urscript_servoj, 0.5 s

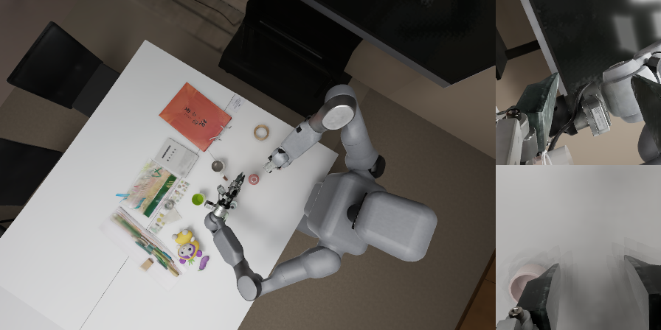R joints -111 -76 57 119 121 -31 4, 330 -98 31, 0 2 -100, 91 -42 -1, 47. L joints -9 -40 64 -75 -113 41 70, 464 54 256, -12 -98 18, -31 21 93, 51. Camera 432 58 1218, 3 -7 -100, -90 -43 0
servoj([-1.9442, -1.3309, 0.9961, 2.0763, 2.1166, -0.5351, 0.0632]) # right
rq_move(119) # right
servoj([-0.1652, -0.7038, 1.1105, -1.3136, -1.9643, 0.7211, 1.2272]) # left
rq_move(107) # left

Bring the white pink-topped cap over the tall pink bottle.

servoj([-1.7500, -1.4007, 1.0820, 2.2110, 2.2793, -0.6025, 0.0653]) # right
rq_move(118) # right
servoj([-0.3600, -0.7176, 1.4094, -1.3249, -2.1194, 0.7261, 1.2369]) # left
rq_move(115) # left
